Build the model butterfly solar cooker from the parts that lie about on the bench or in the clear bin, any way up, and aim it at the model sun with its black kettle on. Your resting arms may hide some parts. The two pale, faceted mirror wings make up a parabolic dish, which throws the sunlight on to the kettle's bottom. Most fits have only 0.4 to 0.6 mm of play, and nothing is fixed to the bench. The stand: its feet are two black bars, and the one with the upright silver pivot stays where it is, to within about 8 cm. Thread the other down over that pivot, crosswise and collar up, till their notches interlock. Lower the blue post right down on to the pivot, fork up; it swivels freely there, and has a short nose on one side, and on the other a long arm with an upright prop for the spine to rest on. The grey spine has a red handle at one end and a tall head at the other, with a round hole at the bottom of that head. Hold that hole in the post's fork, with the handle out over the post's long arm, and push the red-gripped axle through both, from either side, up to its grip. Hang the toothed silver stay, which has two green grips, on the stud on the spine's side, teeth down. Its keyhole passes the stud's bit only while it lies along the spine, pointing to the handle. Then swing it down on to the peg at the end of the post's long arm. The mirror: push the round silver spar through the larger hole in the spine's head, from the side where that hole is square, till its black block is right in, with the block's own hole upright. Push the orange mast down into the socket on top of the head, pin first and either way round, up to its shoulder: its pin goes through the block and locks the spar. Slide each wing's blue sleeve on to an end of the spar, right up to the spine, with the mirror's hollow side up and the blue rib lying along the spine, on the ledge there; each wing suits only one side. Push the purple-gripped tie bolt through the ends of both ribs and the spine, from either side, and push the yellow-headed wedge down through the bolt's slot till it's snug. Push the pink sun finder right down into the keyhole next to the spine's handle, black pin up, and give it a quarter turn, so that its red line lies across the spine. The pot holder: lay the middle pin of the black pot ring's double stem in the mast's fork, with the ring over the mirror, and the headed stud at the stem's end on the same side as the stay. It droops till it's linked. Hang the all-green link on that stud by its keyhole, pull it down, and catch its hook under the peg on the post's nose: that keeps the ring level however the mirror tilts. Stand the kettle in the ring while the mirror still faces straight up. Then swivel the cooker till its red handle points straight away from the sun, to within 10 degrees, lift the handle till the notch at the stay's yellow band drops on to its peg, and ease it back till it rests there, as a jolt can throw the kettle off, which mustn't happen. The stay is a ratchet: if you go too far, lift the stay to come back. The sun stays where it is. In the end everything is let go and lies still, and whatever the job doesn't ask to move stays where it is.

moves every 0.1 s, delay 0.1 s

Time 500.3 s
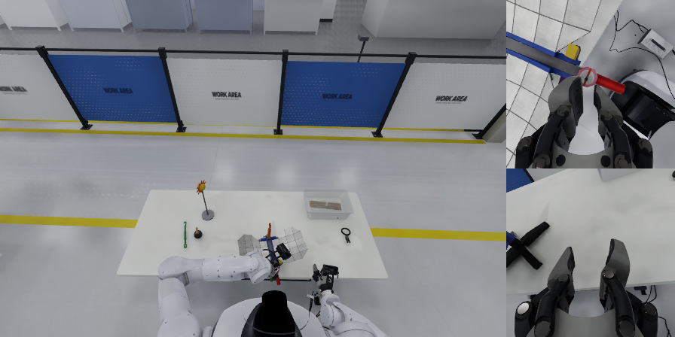C545 R590805375497530595596527495043e635744265 L529783360541586530553504416013e426735336

R553508541490501493500e504495515 L494487498
R553509540490501494500e501499515 L496490499
R555508540490502494500 L498495500e497486505
R554509540490502494500 L500497501e498485506
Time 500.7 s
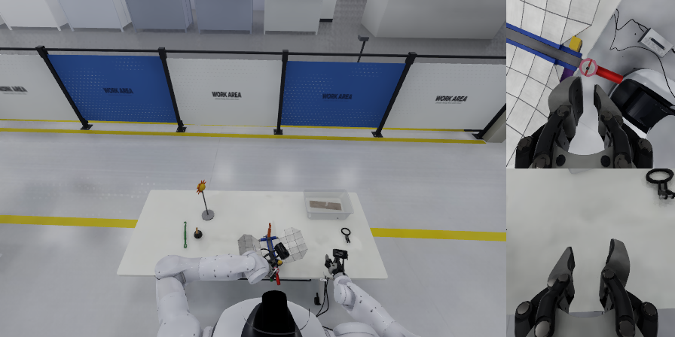C545 R610811390500546589598517491043e637741272 L527778358541586530553504415013e424733337

R554510540489501493500 L499499503
R553511539488501493500
R551509537488501494500
R547509535488501494500
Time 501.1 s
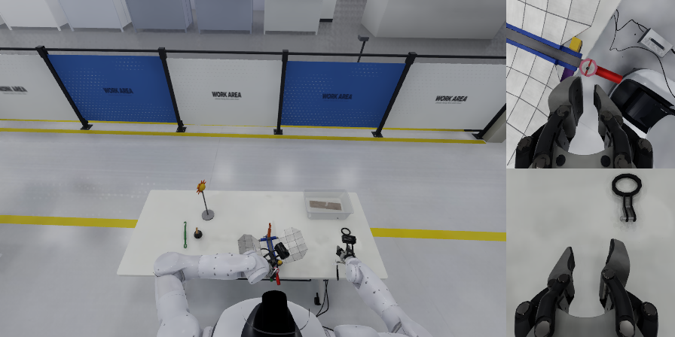C545 R631816405505561579599507488043e635743283 L527778359541586531553505415013e424729338

R536506526491501496500 Le499491503
R525503518494501497500 Le499490503
R513502508496501498500 L498499502
R504501503
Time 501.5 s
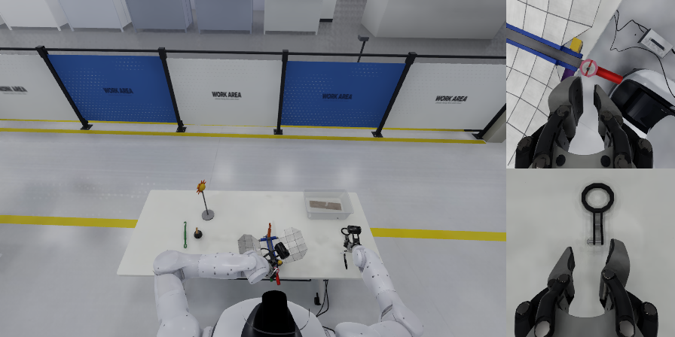C545 R643818413509569571599500487043e631744295 L527778359541586531553505416013e423727339

hold
hold
hold
hold
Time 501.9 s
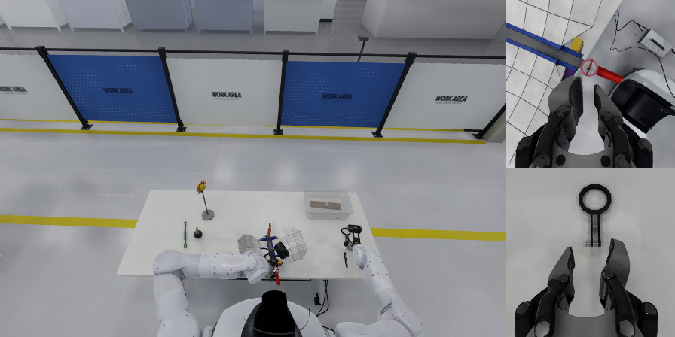C545 R644818414509570571599500487043e630744296 L527778359541586531553505416013e423727339

hold
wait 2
R501509504
R502518507
R502521508
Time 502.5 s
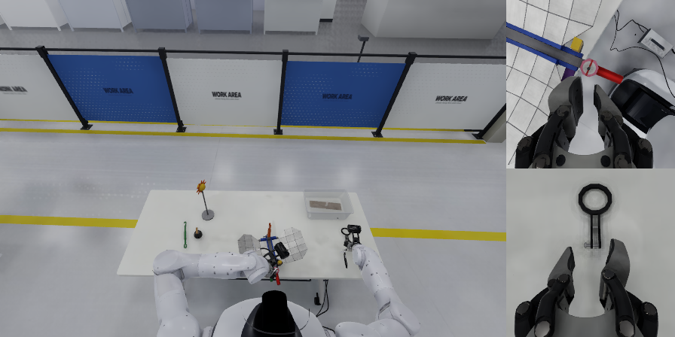C545 R644821415509570571599500487043e629745298 L527778359541586531553505416013e423727339

R504518507
R503512505
R502509504
R502505503
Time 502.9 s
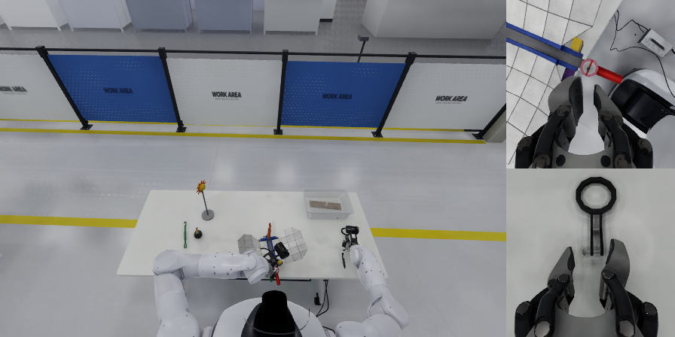C545 R644827417509570571599500487043e624748303 L527778359541586531553505416013e423727339

R501503502
R501501501501500500460
R500500501501500500460
R500501499500500500470
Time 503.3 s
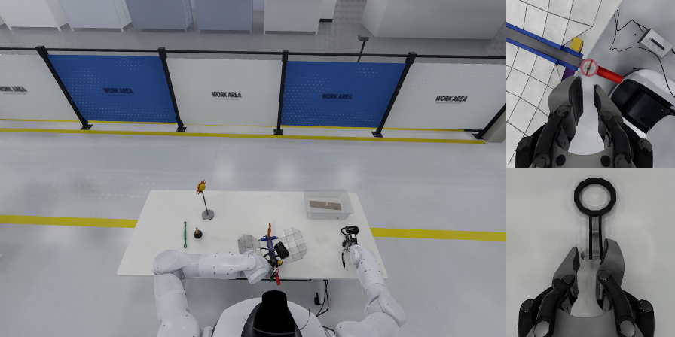C545 R645828418510570571599500487028e623748304 L527778359541586531553505416013e423727339

R500501499500500500475
R500501499500500500475
R500501499500500500475
R500490499
R500480499
R500475502
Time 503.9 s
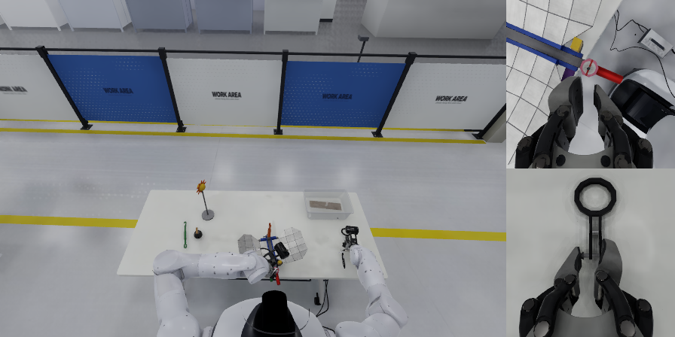C545 R645827417510570570599499487026e624748303 L527778359541586531553505416013e423727339

R498477504
R499484503
R500487503
R500493502
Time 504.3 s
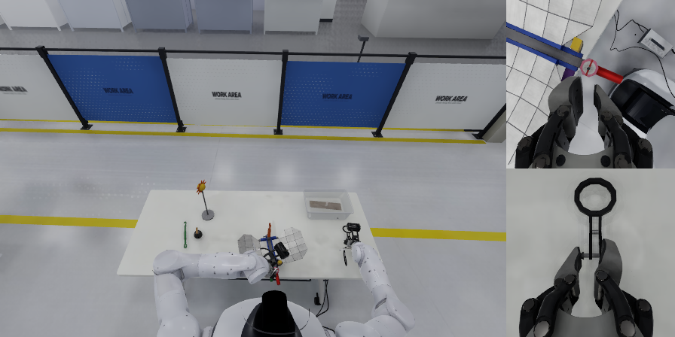C545 R645820418510570571599499487026e627746301 L527778359541586531553505416013e423727339

R500495502
R501497501
R501497502
R501497502
R501497502
R500497502
R500498501
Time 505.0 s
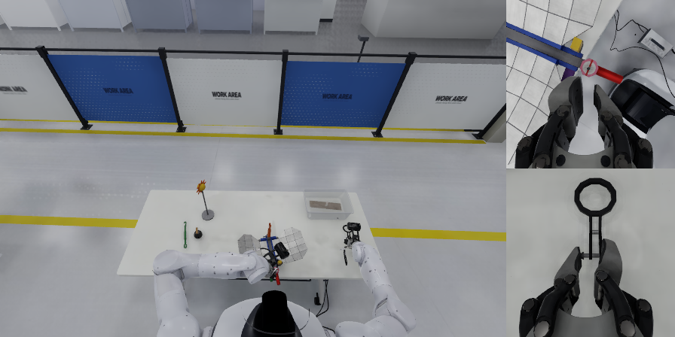C545 R645819418510570571599500487026e628745300 L527778359541586531553505416013e423727339

hold
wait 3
R478484505 L491493505501511504508
R456469511 L481486509502522509508
R440459515501497501490 L475481519505523510505
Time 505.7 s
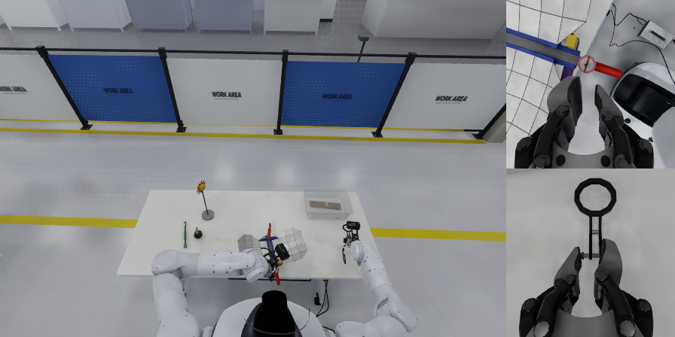C545 R641815419511570570599499485026e628744300 L525777358541588525542507409017e422725339

R441459513500497501490 L475480521507523509500
R446460509497494505490 L474481522509523509500
R447461506494491508490 L473480523511523509500e484472495
R453460502490488512490 L474481523513522509500e485473494
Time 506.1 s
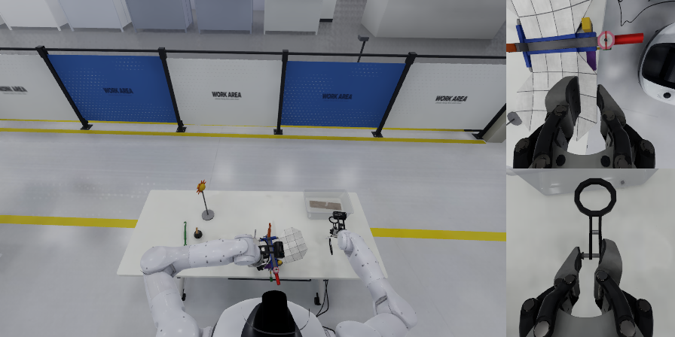C545 R618799423503573568599504491026e628742303 L515769365537590521505520402020e415716338

R454459500488485516490 L475482522515520510500
R458455496489486516490e493491519 L478484520517519510500
R459453492490487515490e492492517 L482485517518519510500
R457451485493489513490 L486487514519517511500
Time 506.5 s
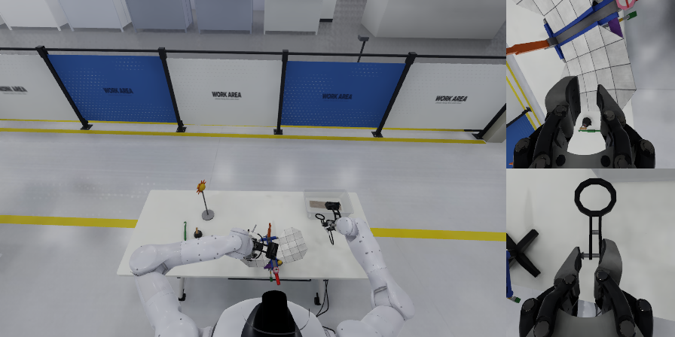C545 R599783421474581552596526508026e627738310 L506763374532590530472540413020e411708336

R460451480495491511490 L490489511519516512500
R461454470496492510490 L496492507518514512500
R464457465497493509490 L499494506518511511500
R464463458499493510490 L502496502514508508500
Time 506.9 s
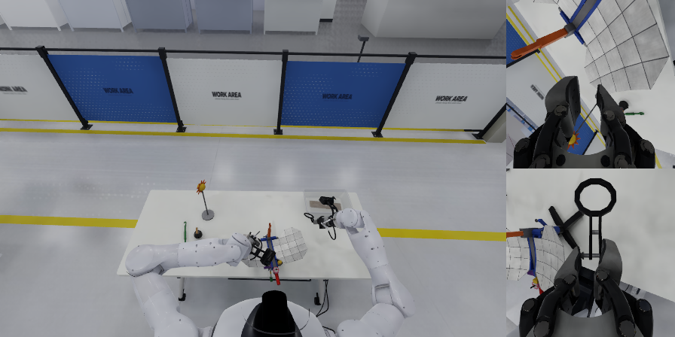C545 R583765411454579541589543517026e628735311 L503758379526583549448555434020e409705335

R463469453500493511490e518494476 L504498499509506506500e505491503
R463479451501492515490e519497469 L503499500504503503500e504488503
R463486451501492518490 L502499500
R462497456502491522490
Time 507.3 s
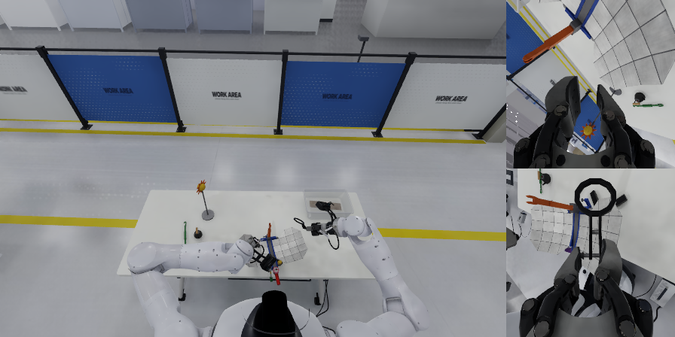C545 R567752393435567536576560525026e634734301 L503758379525579556441558444020e410703336

R461502462504491525490
R458513468502493521490
R455518471502494517490
R446521476501495511490 Le501491500
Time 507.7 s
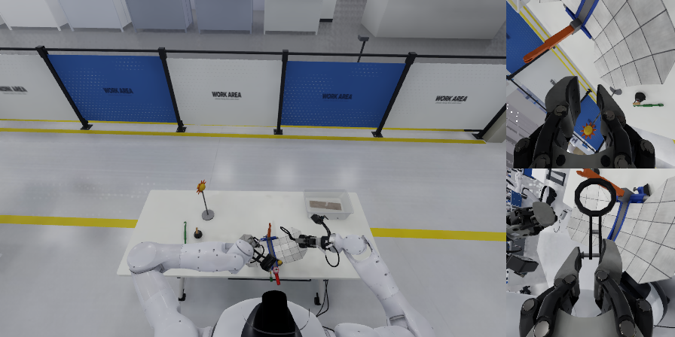C545 R550753380414541531551578537026e634741290 L503757379525579556441558444020e410702336

R442526480499498505490 Le501490500
R441527485
R443527488
R457520493e474524508
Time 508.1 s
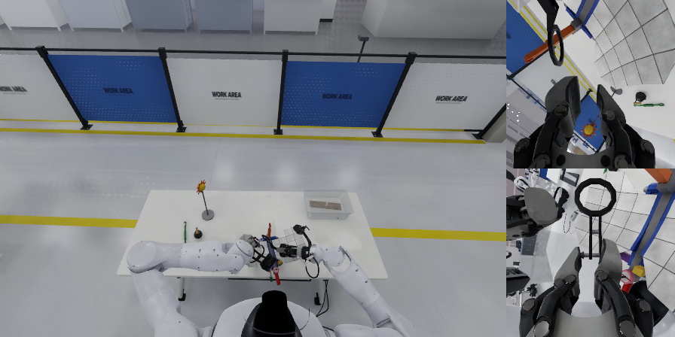C545 R528763374411535530545581538026e627751290 L503757379525579556440558444020e411700336

R470514495e480518506
R486508499
R495504499
hold
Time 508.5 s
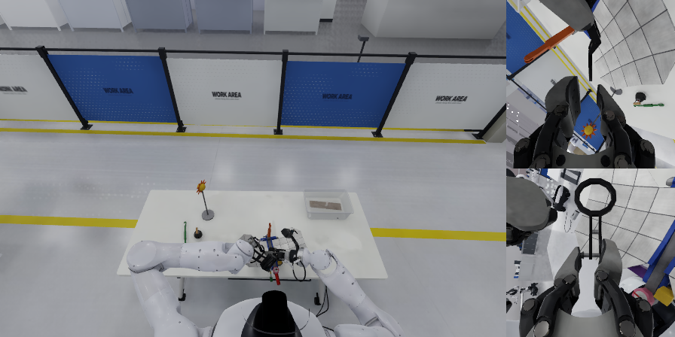C545 R518767373411535528544581538026e620757292 L504757379525579556440558444020e411700336

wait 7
L502506504
L503511507
L502512506
L502511504
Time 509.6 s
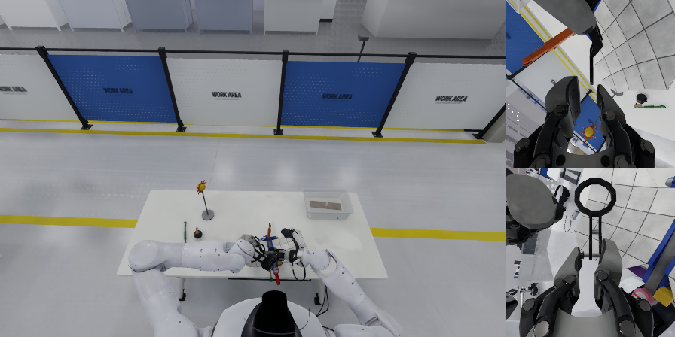C545 R518767373411535528544581538026e620757292 L504760381525579556440558444020e412701336

L502509504
L502508504
L501506504
L501506503
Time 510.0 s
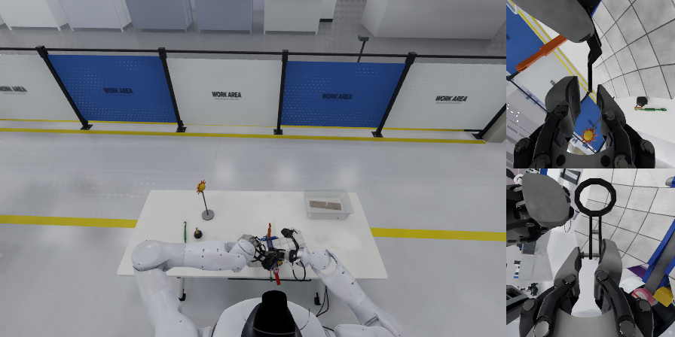C545 R518768373411535528544581538026e620757292 L505763382525579556440558444020e413702337

L501507503
L501505503
L501504502
L501503502
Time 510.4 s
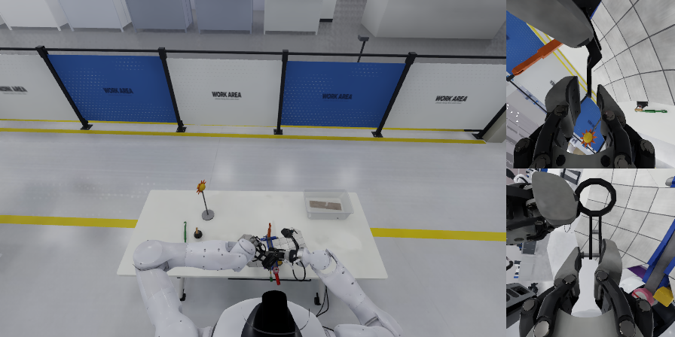C545 R518768373411535528544581538026e620757292 L506764384525579556441558444020e414703338

L501503501499500500480
L500501500499499500480
L500501500500500500490
L500500500
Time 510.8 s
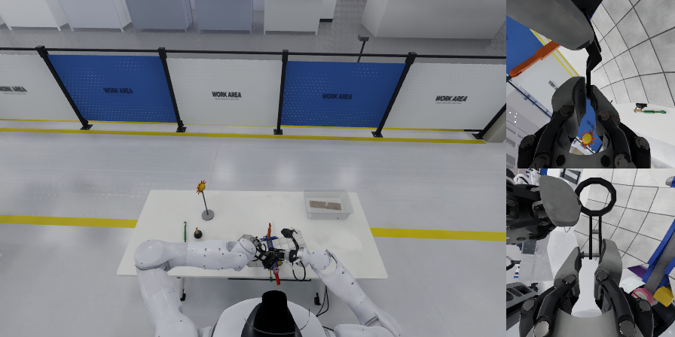C545 R518768373411535528544581538026e620757292 L506765384524580555441557443005e414704338

hold
hold
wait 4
R500500500500500500514
R500500500500500500512
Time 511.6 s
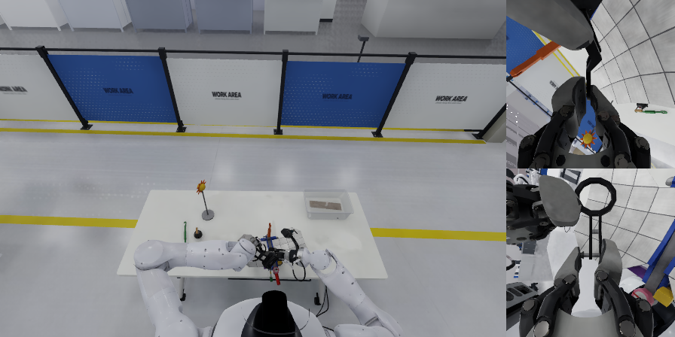C545 R518768373411535528544581538026e620757292 L506765384525579556441558444005e414704338

R500500500500500500510
hold
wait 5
R507497497
R513495496
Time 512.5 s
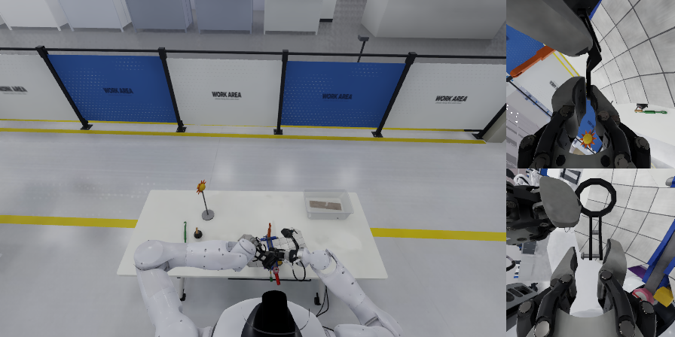C545 R518767373410535528544582538036e621757292 L506765384525579555440558444005e414704338

R515495497
R508497498
R507498498
R507497498
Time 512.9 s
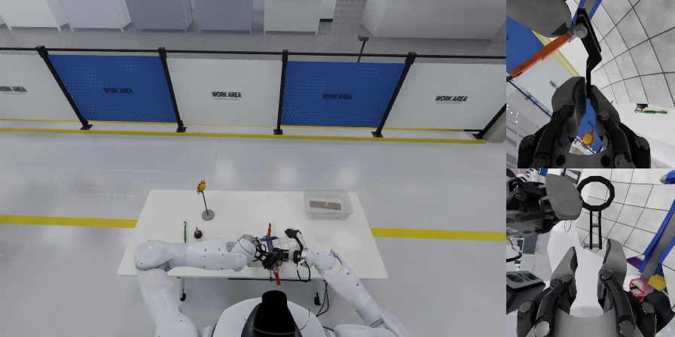C545 R522766372410535528543582538036e624755290 L506765384525579555441558444005e414704338

R508497498
R508497498
R506499499
R506498499
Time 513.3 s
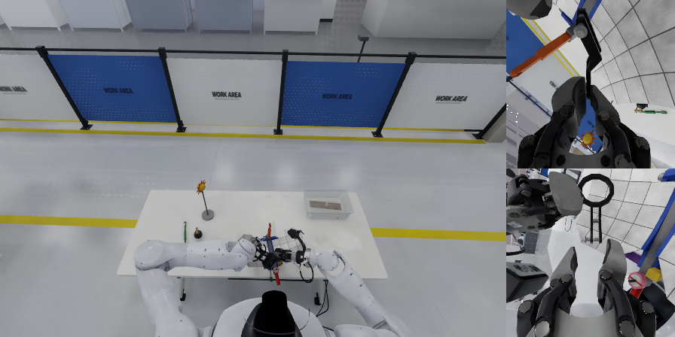C545 R525765371410535528544582538036e625754288 L506765384525579555441558444005e414704338

R506498498
R505499499
R502500499
hold
